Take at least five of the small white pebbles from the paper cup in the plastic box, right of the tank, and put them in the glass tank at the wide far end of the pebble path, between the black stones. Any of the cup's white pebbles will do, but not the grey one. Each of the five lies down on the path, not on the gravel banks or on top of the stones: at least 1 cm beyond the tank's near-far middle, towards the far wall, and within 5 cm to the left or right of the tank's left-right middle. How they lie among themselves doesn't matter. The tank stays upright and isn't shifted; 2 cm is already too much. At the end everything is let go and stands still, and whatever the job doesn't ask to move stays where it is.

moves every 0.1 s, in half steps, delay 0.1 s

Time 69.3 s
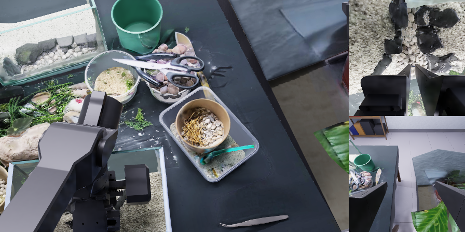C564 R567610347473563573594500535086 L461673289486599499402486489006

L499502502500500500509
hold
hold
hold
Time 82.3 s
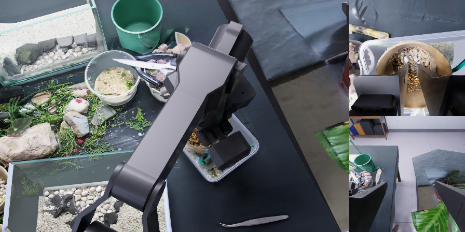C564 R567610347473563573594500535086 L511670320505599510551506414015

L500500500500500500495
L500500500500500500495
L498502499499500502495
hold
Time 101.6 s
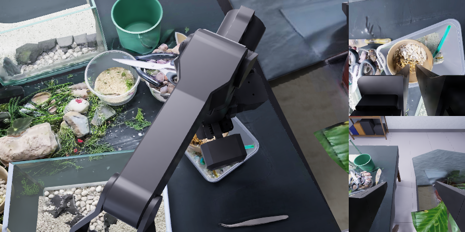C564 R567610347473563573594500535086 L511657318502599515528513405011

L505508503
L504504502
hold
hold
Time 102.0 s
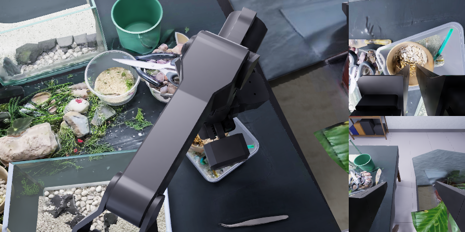C564 R567610347473563573594500535086 L512658319503599515530514406011

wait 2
L499512502500498500500
L501526503
L501532503497498501500
L501530503
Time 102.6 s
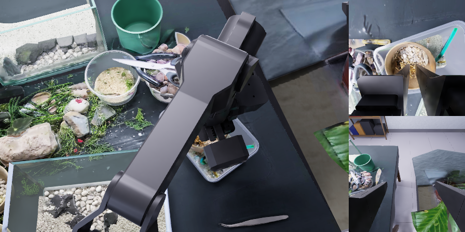C564 R567610347473563573594500535086 L512661319502599515531513406011

L501528503
L501530503498498499500
L501526503
L500522500
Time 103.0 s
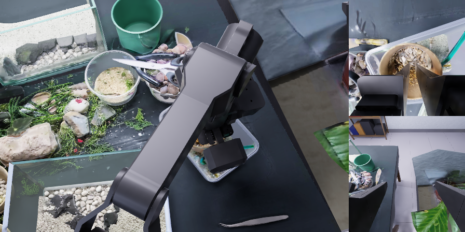C564 R567610347473563573594500535086 L512666320502599514532512406011

L500514500
L501510498
L502508501
L503506504
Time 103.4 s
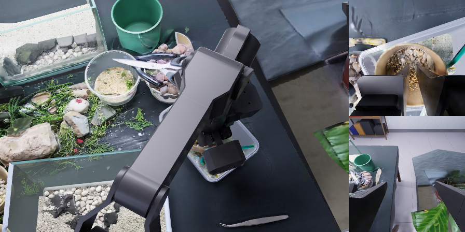C564 R567610347473563573594500535086 L512669320502599514532512406011

L508502506
L509500505
L509500505
L507502504
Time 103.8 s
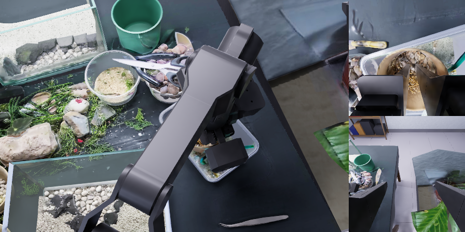C564 R567610347473563573594500535086 L513669321502599514532512406011

L507500504
L510500503
L508502502
L504506500
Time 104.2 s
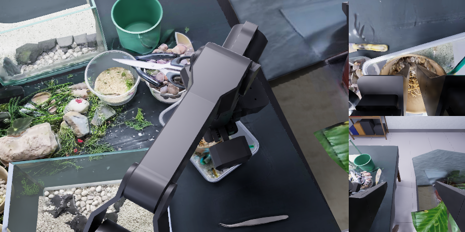C564 R567610347473563573594500535086 L514669322502599514532512406011

L500504500500500500495
L500502500500500500495
L499502502500500500496
hold
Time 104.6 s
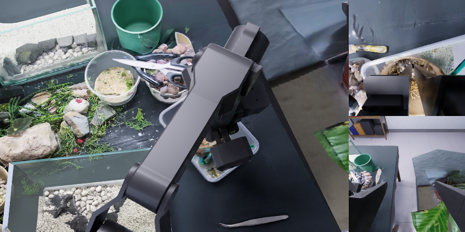C564 R567610347473563573594500535086 L515670322502599514532512406003

hold
L498488499502500501509
L498476499504500500500
L500478500
L496478498
L492478498
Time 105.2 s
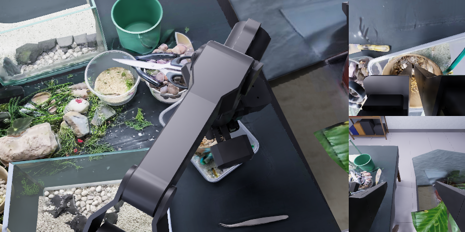C564 R567610347473563573594500535086 L515667322503599515532514406003

L490470497503500499500
L488472496
L489472494503500499500
L488472496
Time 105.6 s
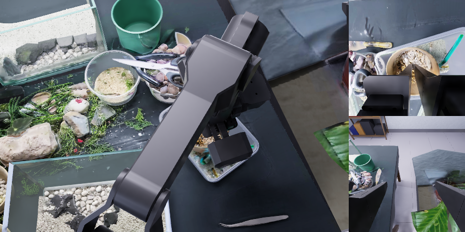C564 R567610347473563573594500535086 L513661321503599516532514407003

L488474496501500498500
L495484497
L500494500
hold
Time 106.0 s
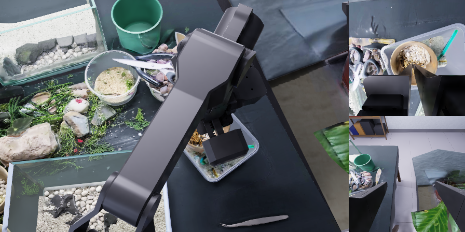C564 R567610347473563573594500535086 L511657320503598517533515407003

hold
hold
hold
L494494494501506503500
L488482489502512505500
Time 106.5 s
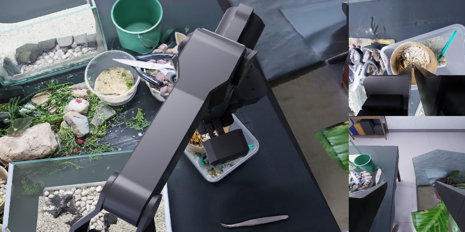C564 R567610347473563573594500535086 L511657320503598517532515407003

L484476487501514507500
L484476487499514506500
L483476489500514504500
L490484493501510503500
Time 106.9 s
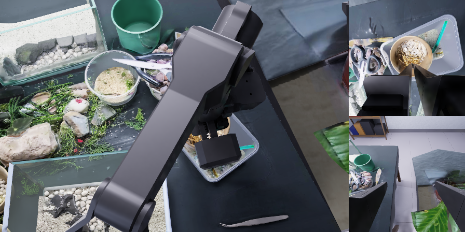C564 R567610347473563573594500535086 L509652318502599517523516404003

L491486491500510504500
L485482490499512506500
L483476489502516505500
L486474488502516505500
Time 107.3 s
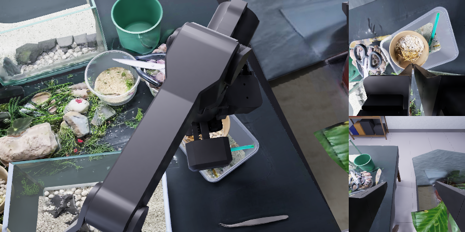C564 R567610347473563573594500535086 L506649316500599516514516402003

L486480488499514506500
L484480487499514506500
L483480486499516506500
L481480485499518506500
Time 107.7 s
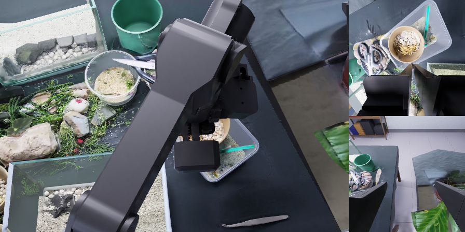C564 R567610347473563573594500535086 L503645314499599516503516401003

L481480485499518506500
L488486489500512504500
L487488491500514504500
L483488486497518505500
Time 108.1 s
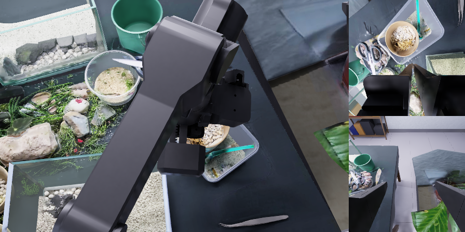C564 R567610347473563573594500535086 L500641311497599516492516402003

L479484484496522507500
L483486486499516506500
L483490486499518506500
L479490484497522505500
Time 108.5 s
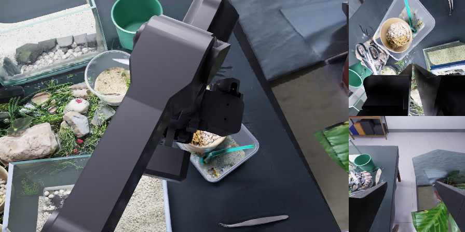C564 R567610347473563573594500535086 L496639308496599515479513403003

L478490481497524505500
L483492489498516504500
L486496488498516504500
L482494483497520505500
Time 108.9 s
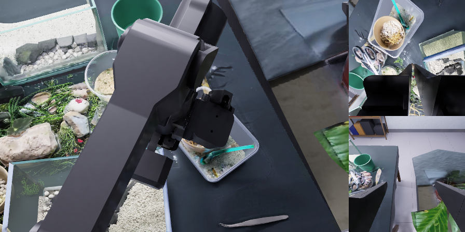C564 R567610347473563573594500535086 L493637306495599514466511407003

L476494481496526507500
L488496489498516504500
L486496488498516504500
L481498485498520504500
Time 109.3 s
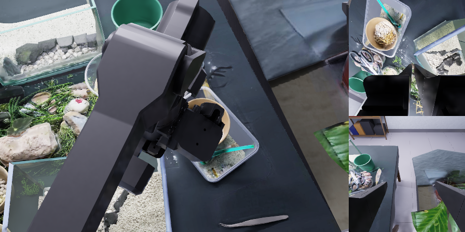C564 R567610347473563573594500535086 L489636303494599513452508412003

L475498482495526504500
L476500481495526504500
L477502479495524504500
L477502479495524504500
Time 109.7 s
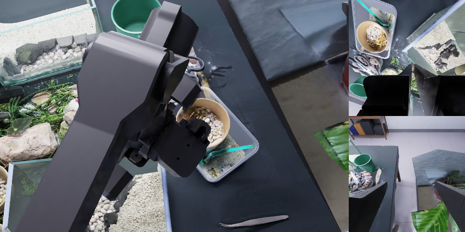C564 R567610347473563573594500535086 L485635300493599511440505420003

L488500489498516504500
L487502491497516501500
L483504486497520501500
L475508482495524504500
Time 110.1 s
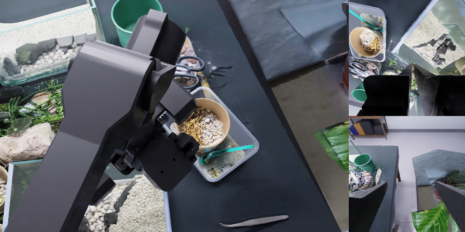C564 R567610347473563573594500535086 L481636297493599510429502430003

L486504488496516503500
L486504488496516503500
L483508486496520503500
L480512482496526503500
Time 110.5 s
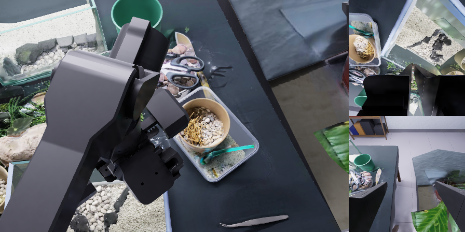C564 R567610347473563573594500535086 L478637294493599508420499440003

L485508490497516501500
L484510491497514501500
L483514489496518503500
L479518484495522502500
